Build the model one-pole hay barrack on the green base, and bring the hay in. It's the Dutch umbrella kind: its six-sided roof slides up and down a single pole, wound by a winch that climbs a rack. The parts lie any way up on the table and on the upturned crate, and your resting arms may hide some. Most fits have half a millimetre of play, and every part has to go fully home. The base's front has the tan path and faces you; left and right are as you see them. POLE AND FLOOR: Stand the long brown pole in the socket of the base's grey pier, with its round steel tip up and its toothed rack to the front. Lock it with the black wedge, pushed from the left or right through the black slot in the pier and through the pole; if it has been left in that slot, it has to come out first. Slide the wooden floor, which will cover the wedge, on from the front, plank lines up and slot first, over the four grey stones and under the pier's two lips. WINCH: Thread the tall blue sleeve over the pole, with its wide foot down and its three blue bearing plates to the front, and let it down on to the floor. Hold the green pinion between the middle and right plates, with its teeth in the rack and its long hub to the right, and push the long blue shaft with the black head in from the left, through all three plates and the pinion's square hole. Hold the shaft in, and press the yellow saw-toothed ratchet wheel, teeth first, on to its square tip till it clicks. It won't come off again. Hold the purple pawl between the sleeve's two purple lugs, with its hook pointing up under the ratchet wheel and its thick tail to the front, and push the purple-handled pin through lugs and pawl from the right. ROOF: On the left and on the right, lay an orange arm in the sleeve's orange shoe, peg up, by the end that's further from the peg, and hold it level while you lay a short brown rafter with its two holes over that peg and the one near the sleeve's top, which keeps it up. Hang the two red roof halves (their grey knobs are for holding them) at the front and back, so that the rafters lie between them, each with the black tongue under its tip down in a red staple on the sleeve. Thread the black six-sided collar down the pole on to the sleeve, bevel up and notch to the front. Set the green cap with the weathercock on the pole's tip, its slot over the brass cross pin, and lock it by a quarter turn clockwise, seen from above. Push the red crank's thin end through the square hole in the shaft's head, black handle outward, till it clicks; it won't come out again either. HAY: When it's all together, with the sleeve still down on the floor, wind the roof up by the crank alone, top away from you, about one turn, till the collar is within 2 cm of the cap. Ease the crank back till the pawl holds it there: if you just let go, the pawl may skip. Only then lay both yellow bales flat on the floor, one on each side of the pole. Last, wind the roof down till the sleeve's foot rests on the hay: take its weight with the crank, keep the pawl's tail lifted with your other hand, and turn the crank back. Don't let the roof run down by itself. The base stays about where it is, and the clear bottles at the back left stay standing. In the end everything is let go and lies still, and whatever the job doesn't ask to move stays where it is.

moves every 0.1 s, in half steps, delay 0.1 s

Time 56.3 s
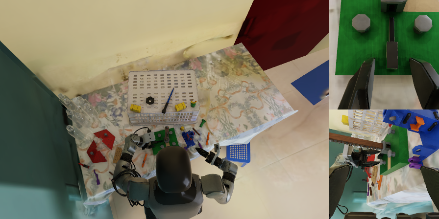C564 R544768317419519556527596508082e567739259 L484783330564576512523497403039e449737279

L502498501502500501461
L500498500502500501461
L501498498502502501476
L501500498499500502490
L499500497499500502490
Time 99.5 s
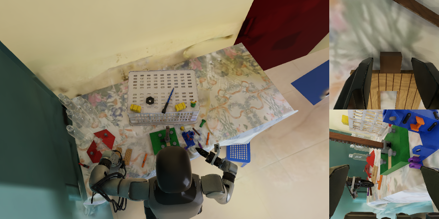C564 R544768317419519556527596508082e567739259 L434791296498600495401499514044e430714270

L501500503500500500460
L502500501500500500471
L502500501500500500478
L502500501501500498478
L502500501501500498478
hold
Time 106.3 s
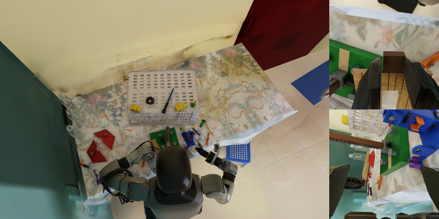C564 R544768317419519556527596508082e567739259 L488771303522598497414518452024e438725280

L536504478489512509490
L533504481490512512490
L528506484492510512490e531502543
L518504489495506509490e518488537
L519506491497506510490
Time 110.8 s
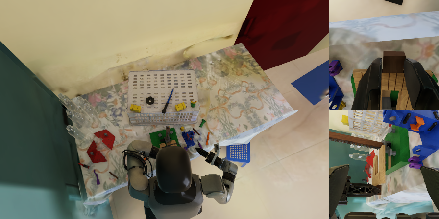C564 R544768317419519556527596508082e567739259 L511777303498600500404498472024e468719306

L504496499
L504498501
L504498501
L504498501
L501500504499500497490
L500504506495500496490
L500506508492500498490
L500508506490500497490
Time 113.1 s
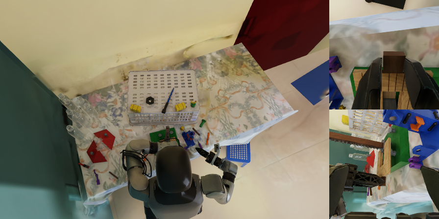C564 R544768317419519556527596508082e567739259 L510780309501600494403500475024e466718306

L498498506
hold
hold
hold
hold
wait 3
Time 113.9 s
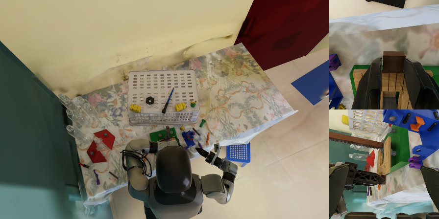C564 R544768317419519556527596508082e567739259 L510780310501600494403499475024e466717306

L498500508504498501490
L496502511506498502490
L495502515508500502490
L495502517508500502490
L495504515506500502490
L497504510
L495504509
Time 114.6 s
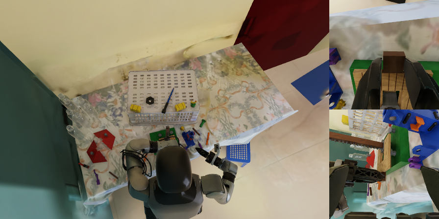C564 R544768317419519556527596508082e567739259 L510780312501600497404500473024e466717306

L495502509
L495502511
L495502511
L496502507
L496502507
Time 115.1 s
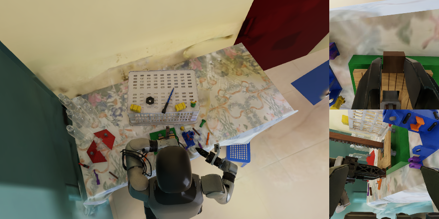C564 R544768317419519556527596508082e567739259 L509780314501600497404500474024e466717306

L496500507
L495500509
L497500510
L498500508
L499500504
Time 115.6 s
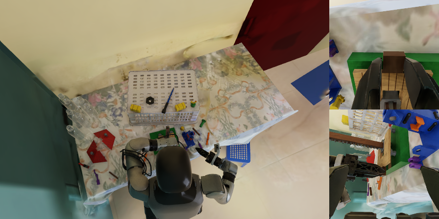C564 R544768317419519556527596508082e567739259 L509780315500600497403500475024e466716306

hold
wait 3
L498500508
L496500511
L496500513
L495500515
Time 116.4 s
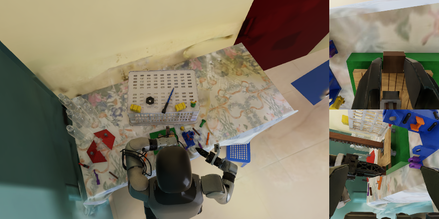C564 R544768317419519556527596508082e567739259 L509780315500600495403499476024e466716307

L496498520
L495498522506496502490
L495498524506496502490
L494498525508496502490
L493498529508496502490
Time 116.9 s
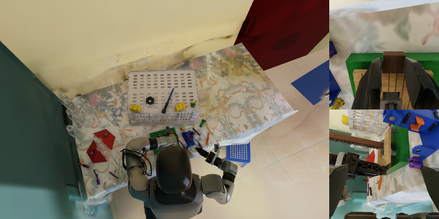C564 R544768317419519556527596508082e567739259 L508780318500600496403499475024e466716307

L495498517
L495498515
L496498513
L497498518
L497498518
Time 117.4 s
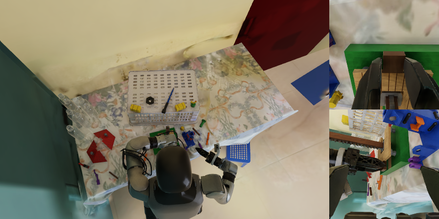C564 R544768317419519556527596508082e567739259 L508780320500600497403499475024e466715307

L497496516
L496498511
L496498511
L499498510
L497496510
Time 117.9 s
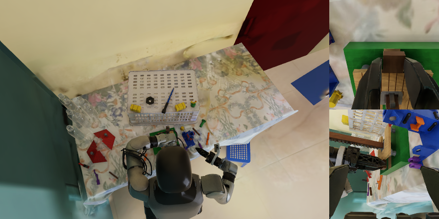C564 R544768317419519556527596508082e567739259 L508780320500600496403499476024e467715307

L496496511
L499496510
L499498510
L499498510
L499496510
L497498510
L497498510
L499498510
L497496510
L498498508502498501519
L498498506502498501519
L498498506502500501515
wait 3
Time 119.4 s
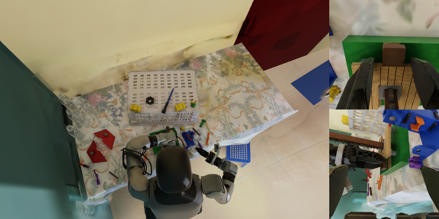C564 R544768317419519556527596508082e567739259 L507780322499600497404499474041e466714307

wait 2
L503494497e498498499
L509476492501500498500e495490503
L516452482499498496500e491480503
L517430472e486470506
L515418459e484466505
L509414450e482464503
L502420446e485466502
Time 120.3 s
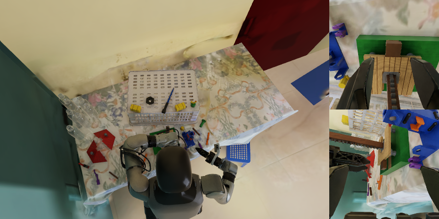C564 R544768317419519556527596508082e567739259 L509765317500600499404500473041e464709308

L496436451496502501500e487472500
L497458463e494484500
L498480479e498494499
L499494491
L499498496
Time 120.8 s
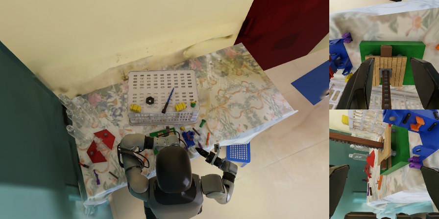C564 R544768317419519556527596508082e567739259 L508757311500600497403499474041e462704308

hold
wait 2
L499500496498498499500e500500500
L495500494492494500500e494502498
L490502491482486497500e485506495
L485502487473478494500e476510490
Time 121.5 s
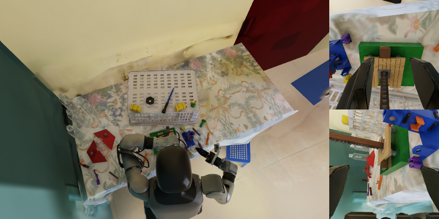C564 R544768317419519556527596508082e567739259 L508756310501600494404499472041e460705307

L481502481463470491500e467514486
L481496480458466487500e462516482
L482490478452460481500e455516476
L484480478449456476500e453516471
L486472483447452469500e450514466
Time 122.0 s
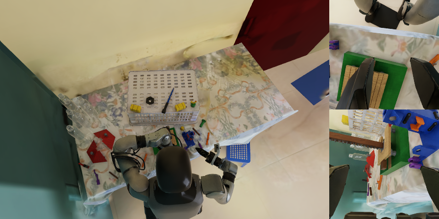C564 R544768317419519556527596508082e567739259 L502755306516592465416494447041e452707303

L490460493449450463500e449512461
L489450503450446457500e450508457
L487440515454442452500e452504454
L481432528461440450500e455500450
L475424540468440448500e459496450
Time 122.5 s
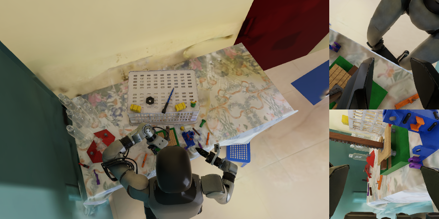C564 R544768317419519556527596508082e567739259 L497746307559565451443490418041e441709293

L466420550477440447500e463492449
L458416556484440449500e467488450
L448416559492442451500e471484451
L442414559499446456500e476482455
L437418556504450461500e481482459
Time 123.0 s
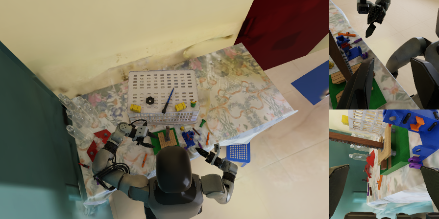C564 R544768317419519556527596508082e567739259 L487729318592534480481493402041e433706283

L437424548506454466500e484482464
L439432540508460473500e489482469
L448442532509468478500e491484474
L459454525509474484500e495488482
L472472516505482489500e497492489
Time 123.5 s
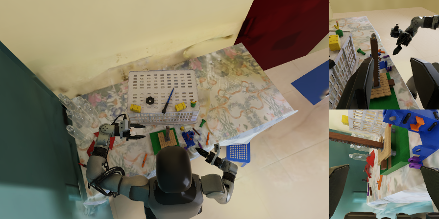C564 R544768317419519556527596508082e567739259 L476716326598516507507499400041e430703276

L482486509502490494500e498496493
L490494505
L492498504
L495498503
L495498503
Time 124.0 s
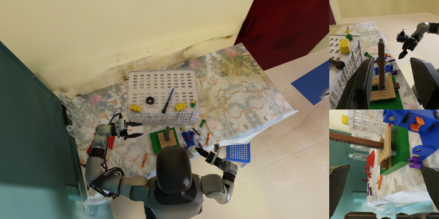C564 R544768317419519556527596508082e567739259 L474714328598514511511500401041e430702275

L495498503
L495498503
L495498503
L495498503
L495498503
L495500503
L495500503
L496500501
L496500501
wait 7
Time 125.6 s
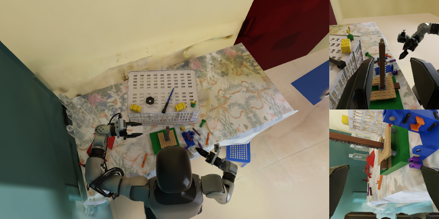C564 R544768317419519556527596508082e567739259 L474714328598514512512499401041e430702275

hold
hold
R501502504502498492471
R500504506505496483471
R502506513511494470483
R503510516514492460500
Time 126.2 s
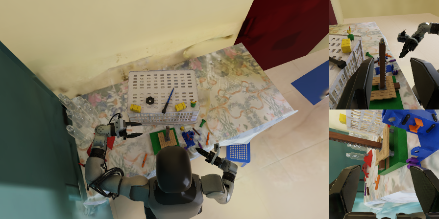C564 R544768318420523555535593511054e567739258 L473714328598514512512499401041e430702275

R503512518516492457500
R505512518516494455500
R505512516516496455500
R505510516519496453500
R503506516521496454500
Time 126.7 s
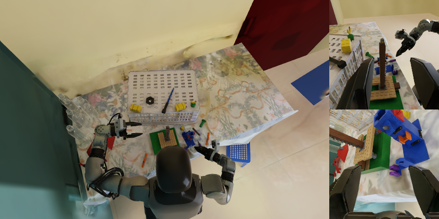C564 R545771322428542556562575523053e566739257 L473714328598514512512499401041e430702275

R503504518522498457500
R499500516524500457500
R498498518526500458500
R497490518528500458500
R494486519529500459500
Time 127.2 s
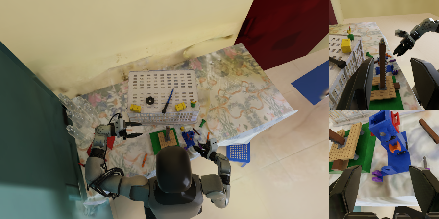C564 R546771325443552564581548533053e564739254 L473714328598514512512499401041e430702275

R490480520531500459500
R487476521531500459500
R485472522531500461500
R485470522531498461500
R488472519525498468500
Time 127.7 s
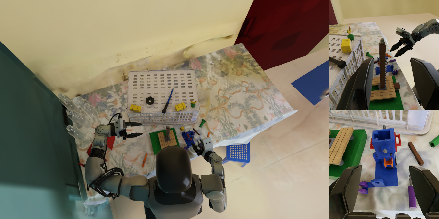C564 R544767329459552575591515540053e561740250 L473714328598514512512499401041e430702275

R489476515519496472500
R493486510511498485500
R496492505507498492500
R497494503
R497496503
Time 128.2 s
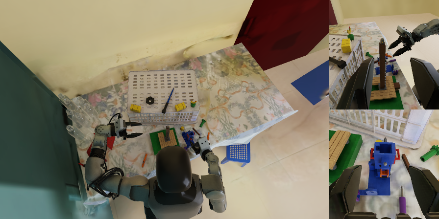C564 R543765331463550578591502542053e561740250 L473714328598514512512499401041e430702275

R497496501
R497496501
R497496501
R497496501
R497496501
R497496501
R497496501
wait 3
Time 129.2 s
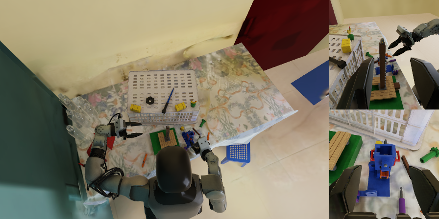C564 R542764331463550578591501542053e561740251 L473714328598514512512499401041e430702275

hold
R496508513e496506511
R488524538499504502500e489514536
R480540559495506503500e482520557
R478540550493504502500e483516553
R488528524494502500500e492506527
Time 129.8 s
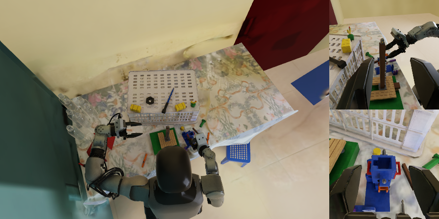C564 R539768340464549579592502540053e559742256 L473714328598514512512499401041e430702275

R499518504
R500506500
hold
hold
hold
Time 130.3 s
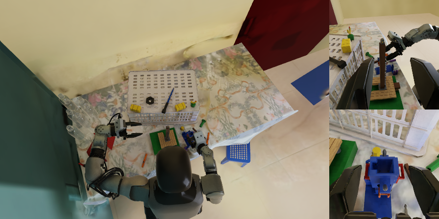C564 R539770340465551579592502540053e558743259 L473714328598514512512499401041e430702275

R498502499500500500460
R500502500500500500460
R500500500500500500462
R500500500500500500467
R500500500500500500467
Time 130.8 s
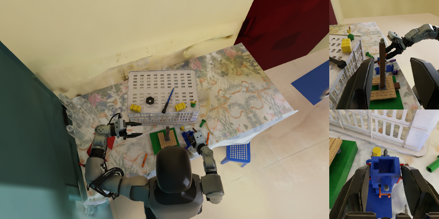C564 R539770340465551579592502540034e559742259 L473714328598514512512499401041e430702275

R500500500500500500467
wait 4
R500478500
R501456498
R507438490504486501490
R514434481508474500490
R503436478510462501490
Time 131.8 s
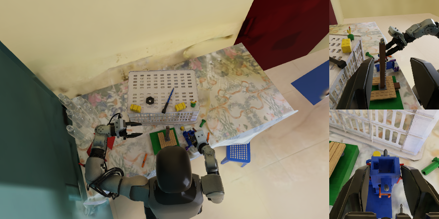C564 R540762339460551577589500546034e562741260 L473714328598514512512499401041e430702275

R488436477510458503490
R474434482509456505490
R470436482507456504490
R465438483505454504490
R466444481504454501490
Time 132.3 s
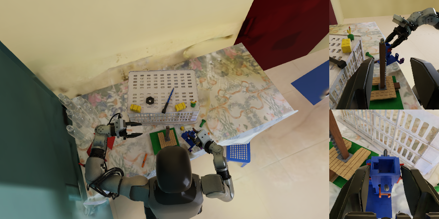C564 R535750334436547561568498573034e572736263 L473714328598514512512499401041e430702275

R464444481502454501490
R465444479500456500490
R469444478499456497490
R472444475497456497490
R476440476495456494490
